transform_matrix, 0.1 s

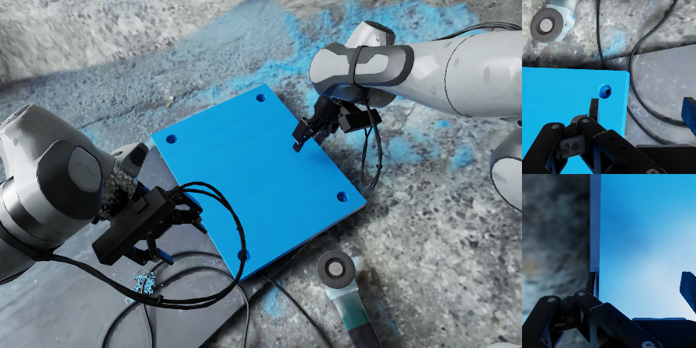R 635 -194 51, -11 41 -91, -22 88 43, 79. L 411 152 217, -33 -43 -84, -32 89 -33, 77. Camera 151 101 876, 47 -16 -87, -33 -94 0
right matrix: -0.968 -0.224 -0.111 0.635 -0.250 0.877 0.411 -0.194 0.005 0.425 -0.905 0.051; gripper: 0.079
left matrix: -0.889 -0.316 -0.332 0.411 -0.157 0.890 -0.428 0.152 0.431 -0.328 -0.841 0.217; gripper: 0.077

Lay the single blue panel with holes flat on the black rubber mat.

right matrix: -0.967 -0.225 -0.116 0.631 -0.253 0.867 0.428 -0.175 0.005 0.444 -0.896 0.056; gripper: 0.078
left matrix: -0.889 -0.316 -0.332 0.411 -0.157 0.890 -0.427 0.152 0.431 -0.328 -0.841 0.217; gripper: 0.078
